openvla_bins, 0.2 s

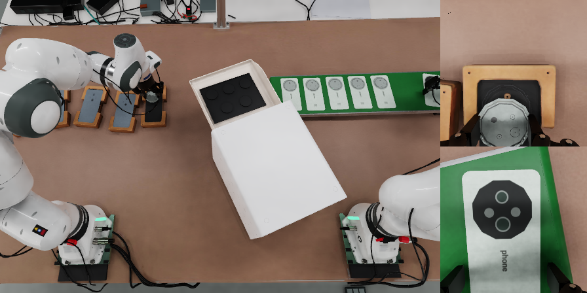R 923 -223 1130, 1 35 94, 98 17 -8, 89. L -300 -223 1159, 1 32 95, 100 -4 1, 53. Camera 1047, -2 -35 -94

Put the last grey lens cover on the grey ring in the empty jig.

127 128 127 129 128 128 255 128 128 129 128 128 128 120
